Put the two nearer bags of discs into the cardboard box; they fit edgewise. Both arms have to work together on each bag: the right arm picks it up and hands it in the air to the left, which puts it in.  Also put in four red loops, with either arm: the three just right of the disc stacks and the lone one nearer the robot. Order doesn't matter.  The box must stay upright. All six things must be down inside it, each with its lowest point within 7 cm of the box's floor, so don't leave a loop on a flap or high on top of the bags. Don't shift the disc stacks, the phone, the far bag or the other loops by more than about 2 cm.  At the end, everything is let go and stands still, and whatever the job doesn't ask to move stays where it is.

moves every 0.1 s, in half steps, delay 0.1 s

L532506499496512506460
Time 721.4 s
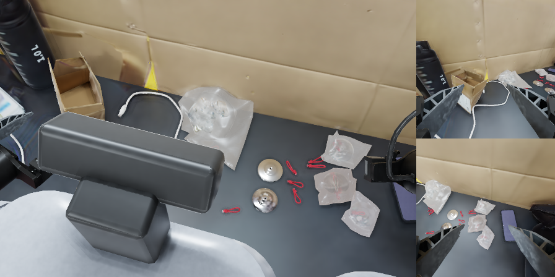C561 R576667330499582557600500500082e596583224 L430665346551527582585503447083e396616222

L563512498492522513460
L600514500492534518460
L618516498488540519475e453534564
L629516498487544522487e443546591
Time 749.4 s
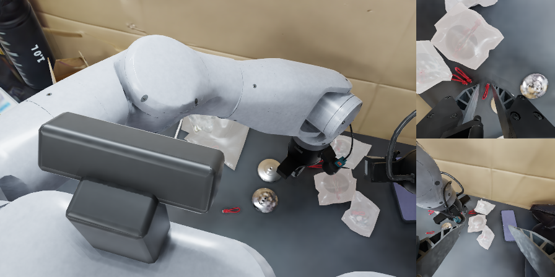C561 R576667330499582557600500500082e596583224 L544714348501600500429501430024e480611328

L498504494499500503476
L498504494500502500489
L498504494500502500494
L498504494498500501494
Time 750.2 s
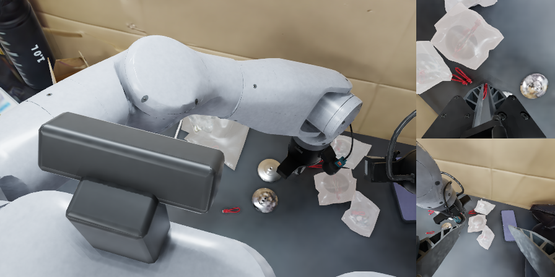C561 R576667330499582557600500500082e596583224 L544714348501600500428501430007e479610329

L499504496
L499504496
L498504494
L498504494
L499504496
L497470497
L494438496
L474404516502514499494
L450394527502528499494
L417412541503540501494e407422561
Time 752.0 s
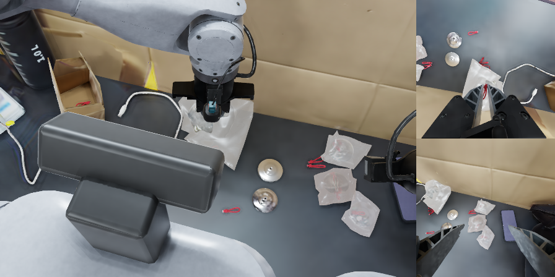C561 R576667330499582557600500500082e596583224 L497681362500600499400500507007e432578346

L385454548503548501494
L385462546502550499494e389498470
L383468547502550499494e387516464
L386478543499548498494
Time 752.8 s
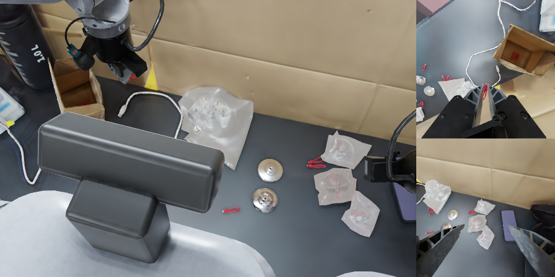C561 R576667330499582557600500500082e596583224 L457672377502600500429501570007e399571335

L337498548498562507494e474456463
L344500539496558508494e483460470
L356498531497550510494e490466478
L402496516496528508494e495478485
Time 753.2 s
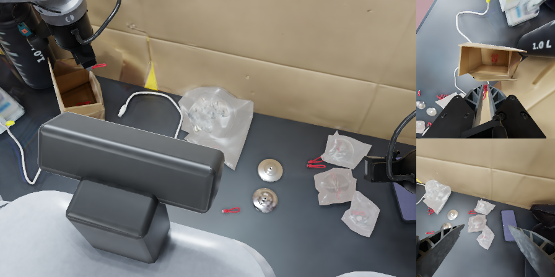C561 R576667330499582557600500500082e596583224 L437672384503600501456500590007e397565330

L462494512499506504494
L497494510
L497494510
L496494508
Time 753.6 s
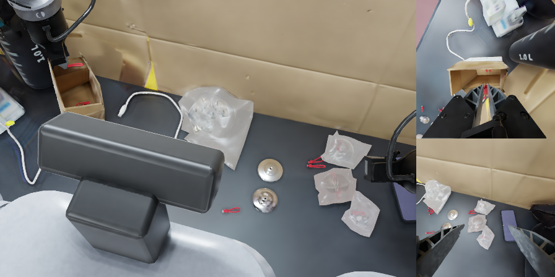C561 R576667330499582557600500500082e596583224 L429672385500600499463501593007e396563329

L497494510
L498498507
L499498503
hold
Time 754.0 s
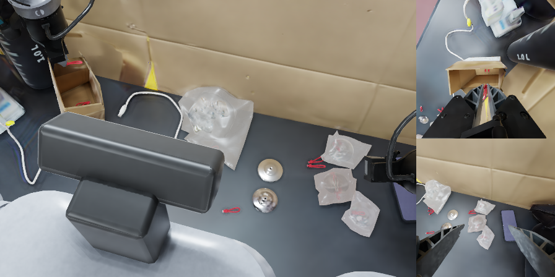C561 R576667330499582557600500500082e596583224 L429672386500600500463500593007e396563329

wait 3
L500530500
L500560500
L500590494
L501602496
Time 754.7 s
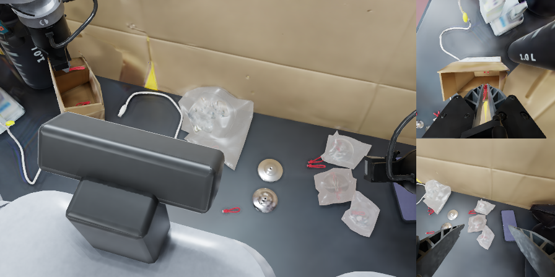C561 R576667330499582557600500500082e596583224 L428679386500600501463499593007e397566331

L502598493
L502588493
L502562495
L501544496
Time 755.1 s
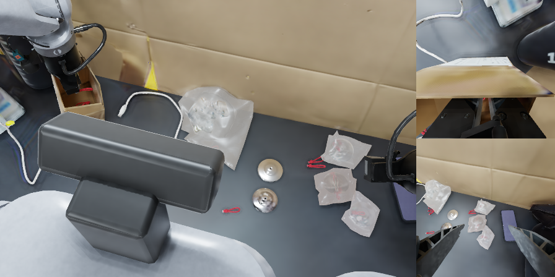C561 R576667330499582557600500500082e596583224 L428697386500600500463500593007e400576337

L503524501
L502512499
L504504501500500500514
L504502501502500499512
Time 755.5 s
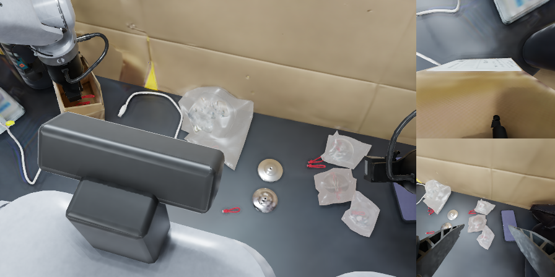C561 R576667330499582557600500500082e596583224 L428701386500600500463500593008e402579338

L503502501502500499509
hold
hold
hold
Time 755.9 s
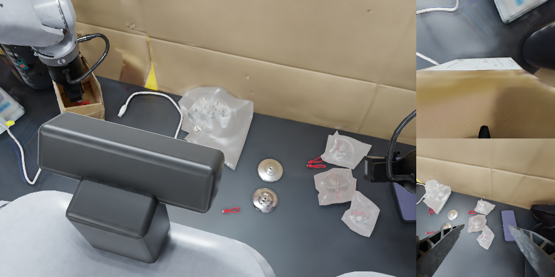C561 R576667330499582557600500500082e596583224 L428701386499600501463499593018e402579338

hold
hold
L502468499
L500434500
L499398504
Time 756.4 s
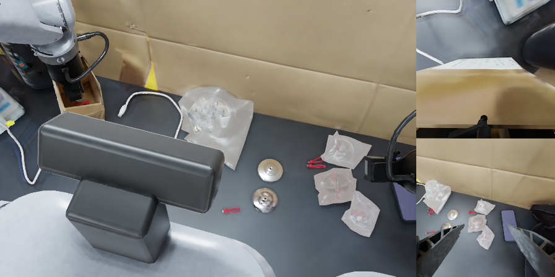C561 R576667330499582557600500500082e596583224 L428698385500600500463500593018e400577337

L499380504
L517378494502484499507
L532384482502470499507
L549430472502460499500
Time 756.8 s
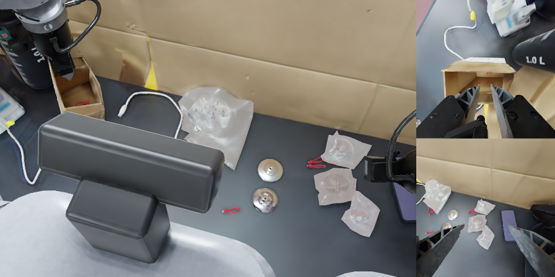C561 R576667330499582557600500500082e596583224 L430676383499600499455501589023e396566330

L558468466504454499500e490494491
L558496454499452498500e511486502
L554498455501450502500
L555498452499446503500
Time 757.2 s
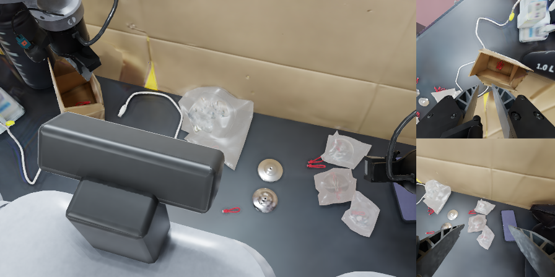C561 R576667330499582557600500500082e596583224 L440669378501600500431501572025e394563328

L556498450499444504500e565444510
L553502451500444506500e570448511
L547506453500448506500
L546512456499452504500
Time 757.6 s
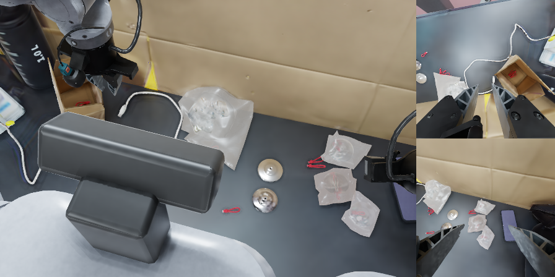C561 R576667330499582557600500500082e596583224 L453670367501600500406501534025e406555330

L547516460499452503500
L551522458499452503500
L548528457499452503500
L548532455499452503500e528526526
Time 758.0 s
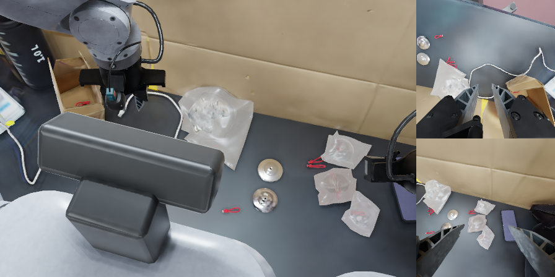C561 R576667330499582557600500500082e596583224 L464673360501600500400501496025e415553333

L548532455499452503500e525534527
L553532453497452499500
L552532456500452500500
L552532456500452500500
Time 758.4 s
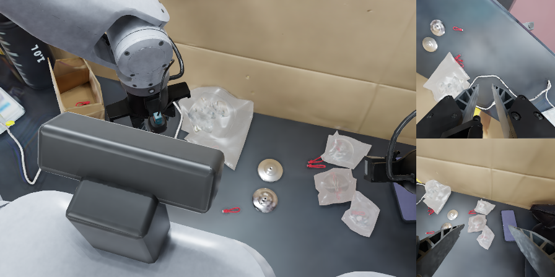C561 R576667330499582557600500500082e596583224 L474679352500600501409500459025e421559339

L553532453498452501500
L554532455497452499500
L555534457497452499500e518570525
L552534456497450499500e517578524
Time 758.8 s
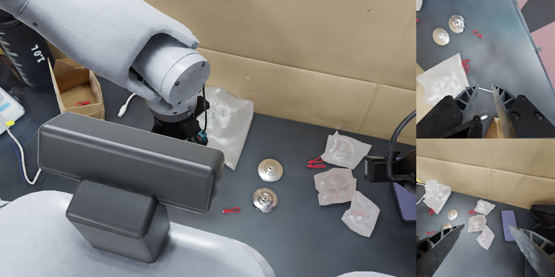C561 R576667330499582557600500500082e596583224 L484685344500600501430500428025e427569343

L555534452497450499500
L554534455500452500500
L555536452497450499500
L553538451497450497500e551546505
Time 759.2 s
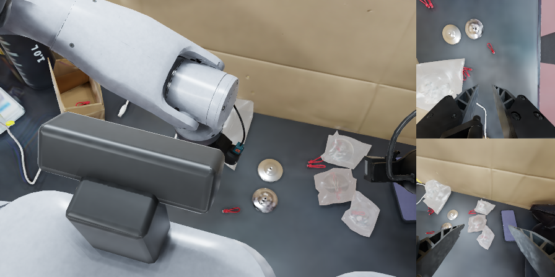C561 R576667330499582557600500500082e596583224 L494692336499600501463501407025e431585347

L550538461500452500500e551544501
L545538465501454502500
L544536463498456501500
L538528469499466498500e553506494
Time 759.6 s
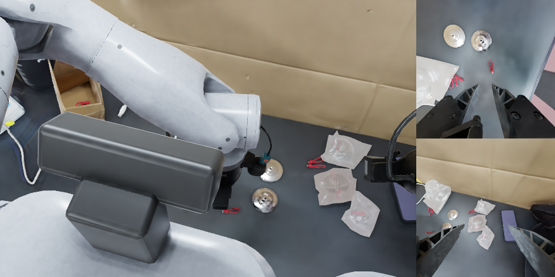C561 R576667330499582557600500500082e596583224 L504699329499600500499500400025e440594347

L530524476500474500500e553490494
L511512496503488501500
L503504503
hold
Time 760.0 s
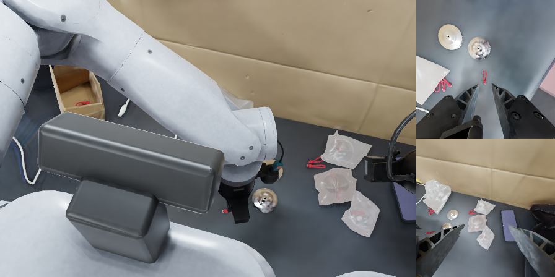C561 R576667330499582557600500500082e596583224 L508703325500600500514500401025e447595346

hold
hold
L498520501
L500540500500502500500
L499550496
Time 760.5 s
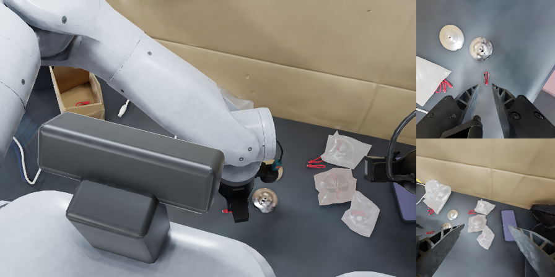C561 R576667330499582557600500500082e596583224 L509705325500600500514500401025e448596346

L499548496e528510494
L499534496e530498494
L497520503
L501512504
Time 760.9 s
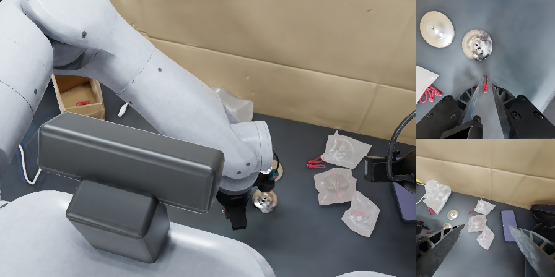C561 R576667330499582557600500500082e596583224 L508713325500600500514500401025e451599345

L500508500
L501504496e514492497
L501504496e514492497
L497504499501502502476
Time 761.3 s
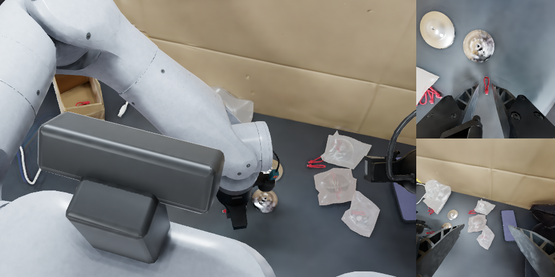C561 R576667330499582557600500500082e596583224 L509714325500600500514500401025e452599345

L497504499501502502476
L496504495500500500488
L496504495500500500494
L496504495498500501494
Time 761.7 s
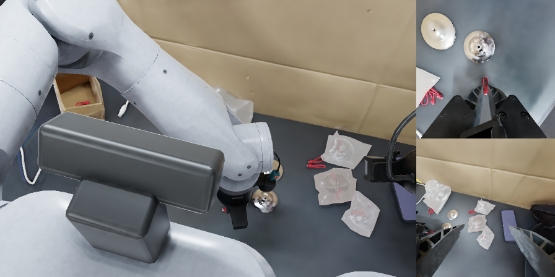C561 R576667330499582557600500500082e596583224 L509714326500600501513501401008e453598345

L496504495499500503494
L496504495
L496504495
L496504495
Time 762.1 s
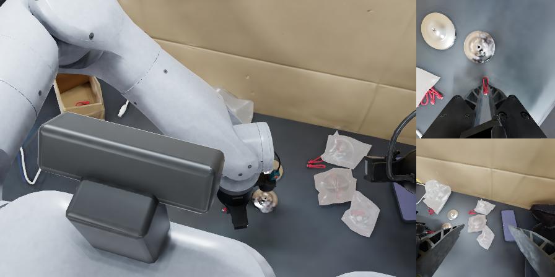C561 R576667330499582557600500500082e596583224 L509714326500600501513501401008e453597345

L496504495
L496504495
L496504495
L496504495
L496504495
L494472496
L494440496498502501494
L490410514501518497494
L477400525501530497494
